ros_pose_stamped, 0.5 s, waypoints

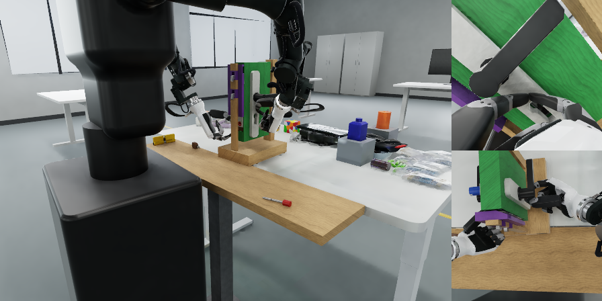R 435 -12 181, -16 99 -1, 70 11 -71, 0, tips -3 128 199, -4 149 204, -13 120 143, -34 125 145, -52 130 146. L 400 73 101, 84 -50 -19, -24 -3 -97, 28, tips 11 111 206, 12 159 211, 20 120 144, 41 126 145, 59 131 145. Camera -231 -769 348, 55 78 -30, 81 -58 -1
right_pose: {position: {x: 0.4349, y: -0.0124, z: 0.1806}, orientation: {x: -0.631, y: -0.324, z: -0.216, w: 0.671}}
right_gripper: {position: 0.0000}
right_thumb: {thumb_x: -0.0034, thumb_y: 0.1279, thumb_z: 0.1990}
right_index: {index_x: -0.0035, index_y: 0.1486, index_z: 0.2044}
right_middle: {middle_x: -0.0127, middle_y: 0.1202, middle_z: 0.1433}
right_ring: {ring_x: -0.0338, ring_y: 0.1247, ring_z: 0.1447}
right_little: {little_x: -0.0518, little_y: 0.1304, little_z: 0.1461}
left_pose: {position: {x: 0.3997, y: 0.0734, z: 0.1015}, orientation: {x: -0.430, y: 0.640, z: -0.576, w: 0.272}}
left_gripper: {position: 0.0275}
left_thumb: {thumb_x: 0.0106, thumb_y: 0.1112, thumb_z: 0.2061}
left_index: {index_x: 0.0122, index_y: 0.1593, index_z: 0.2107}
left_middle: {middle_x: 0.0202, middle_y: 0.1196, middle_z: 0.1440}
left_ring: {ring_x: 0.0406, ring_y: 0.1256, ring_z: 0.1450}
left_little: {little_x: 0.0585, little_y: 0.1308, little_z: 0.1455}

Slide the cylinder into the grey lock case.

right_pose: {position: {x: 0.4349, y: -0.0124, z: 0.1808}, orientation: {x: -0.631, y: -0.324, z: -0.216, w: 0.671}}
right_index: {index_x: -0.0035, index_y: 0.1482, index_z: 0.2041}
left_pose: {position: {x: 0.3439, y: 0.1927, z: 0.1473}, orientation: {x: -0.292, y: 0.838, z: -0.425, w: 0.180}}
left_gripper: {position: 0.0340}
left_thumb: {thumb_x: 0.0106, thumb_y: 0.1115, thumb_z: 0.2060}
left_index: {index_x: 0.0122, index_y: 0.1590, index_z: 0.2106}
left_middle: {middle_x: 0.0202, middle_y: 0.1197, middle_z: 0.1440}
